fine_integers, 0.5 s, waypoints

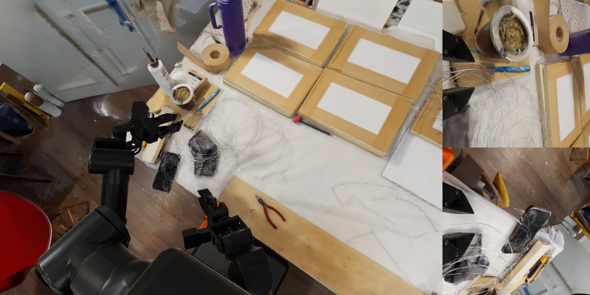R 195 208 64, 20 76 -61, 67 35 66, 26. L 379 457 87, 75 -15 -65, -20 -98 -1, 35. Camera 216 -26 915, 18 30 -94, 55 -82 -16
19547,20752,6442,-11087,-24564,-13024,2620,37921,45716,8683,27718,-2792,12780,3467

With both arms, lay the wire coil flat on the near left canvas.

19867,22844,5142,-11077,-24526,-13080,2509,40080,45661,6630,27643,-2628,12911,3366
